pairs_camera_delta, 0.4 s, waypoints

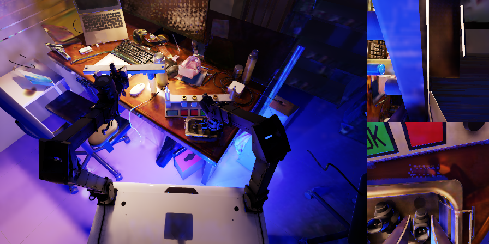R 142 32 959, 7 30 95, 98 14 -12, 27. L -249 -228 824, 15 -82 56, -2 -56 -83, 17. Camera 839, -1 -56 -83

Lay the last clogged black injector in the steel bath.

R: position x=+0 y=+0 z=+0 rotation rx=+0.1 ry=+0.1 rz=-0.1 grip=+13 | L: position x=+0 y=+0 z=+0 grip=-17
